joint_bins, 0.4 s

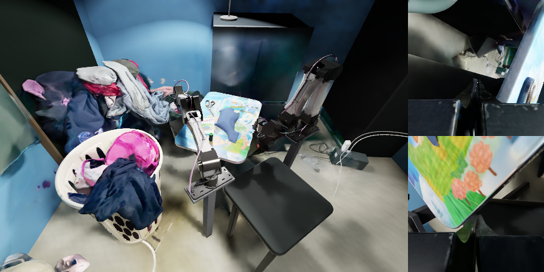R joints 89 97 28 15 27 104, 52 30 -7, 46 50 -73, -23 -73 -64, 0. L joints -15 171 146 -21 41 -37, 581 22 -36, 33 -77 -55, -9 -61 79, 0. Camera -373 582 722, 62 -40 -68, -53 -84 1

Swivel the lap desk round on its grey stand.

129 134 131 128 131 128 0 129 130 130 135 129 128 0
